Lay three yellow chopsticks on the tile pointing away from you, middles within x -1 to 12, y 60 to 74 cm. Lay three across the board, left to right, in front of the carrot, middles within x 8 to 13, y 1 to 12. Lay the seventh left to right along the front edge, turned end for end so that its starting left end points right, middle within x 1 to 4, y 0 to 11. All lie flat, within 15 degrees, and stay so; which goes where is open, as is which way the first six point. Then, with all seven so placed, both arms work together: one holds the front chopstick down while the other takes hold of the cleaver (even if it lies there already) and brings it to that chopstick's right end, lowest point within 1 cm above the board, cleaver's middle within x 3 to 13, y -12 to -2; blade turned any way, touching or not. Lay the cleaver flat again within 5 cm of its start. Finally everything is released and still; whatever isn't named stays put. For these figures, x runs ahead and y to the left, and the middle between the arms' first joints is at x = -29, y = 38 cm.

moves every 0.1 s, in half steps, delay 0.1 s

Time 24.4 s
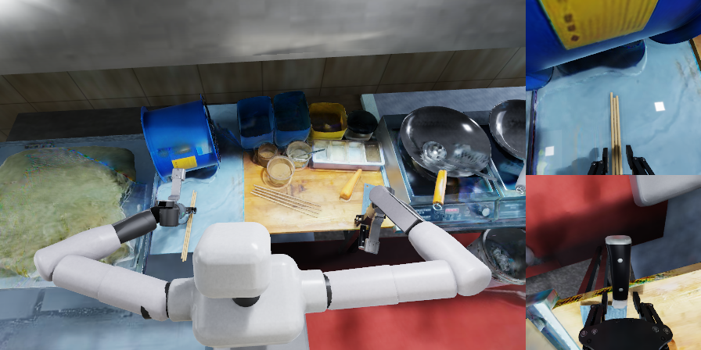C560 R592796364503600508404501526039e610689294 L420791382502590544600499497029e363702305

R501468502
R501470502500500500489e499494487
R501470502500500500489e500498485
R497472503502500501481
R499470502502500501487
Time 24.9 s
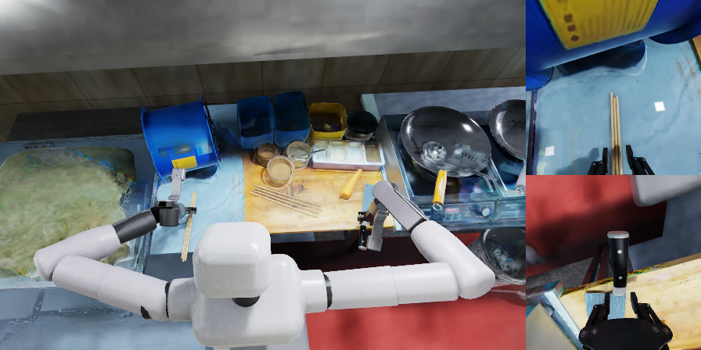C560 R592788365503600508404501526029e609685292 L420791382502590544600499497029e363702305

R502482501500500500492
R501492502e501504496
hold
hold
hold
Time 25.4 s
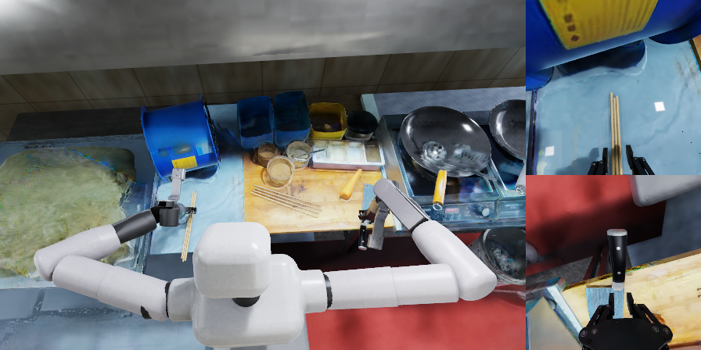C560 R592785365503600509403501526019e609684291 L420791382502590544600499497029e363702305

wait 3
R498500501501502502500e501500498
R488502507504510507500e502504494
R475500516511520513500e503510488
R462498525516528519500e505516481
R450496533518534525500e507522479
